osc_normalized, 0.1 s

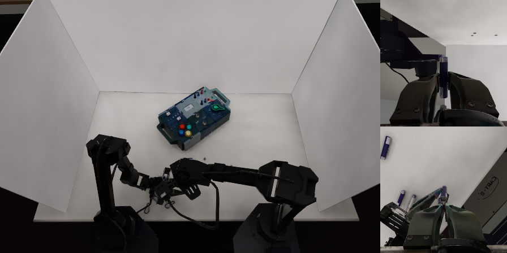R 142 35 171, 1 0 -100, -87 -49 -1, 2. L 144 42 106, -17 -95 -26, 98 -17 -2, 12. Camera -127 5 1078, 51 0 -86, -3 -100 -2

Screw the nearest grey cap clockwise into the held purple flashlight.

[-0.006, -0.013, -0.018, 0.000, 0.000, 0.000, 1.00, 0.000, 0.000, 0.000, 0.000, 0.000, 0.000, 1.00]
